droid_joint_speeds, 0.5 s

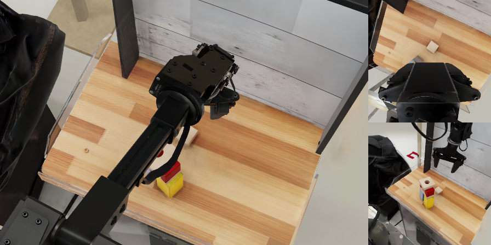R joints -6 3 20 11 66 -33, 300 -14 170, 6 15 -99, 38 -92 -12, 52. Camera 2 -121 908, 35 14 -93, 37 -93 0

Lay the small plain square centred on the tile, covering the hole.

[0.23, 0.56, 0.08, -0.28, -0.54, 1.42, 0.13]
